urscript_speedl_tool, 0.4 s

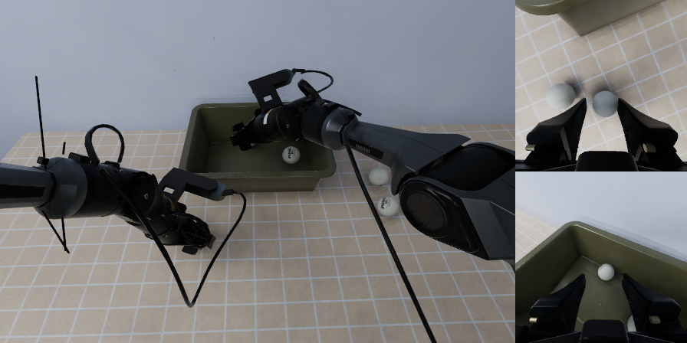R -23 444 548, -39 66 65, 85 -1 52, 65. L -138 492 309, 12 94 31, 92 0 -39, 49. Camera 519, -2 72 69, 100 2 0

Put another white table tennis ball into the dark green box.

speedl(in_tool([-0.002, 0.061, -0.097, -0.07, -0.10, 0.07]), a=5) # right
rq_move(86) # right
speedl(in_tool([-0.003, -0.001, 0.006, 0.01, 0.00, 0.00]), a=5) # left
rq_move(164) # left
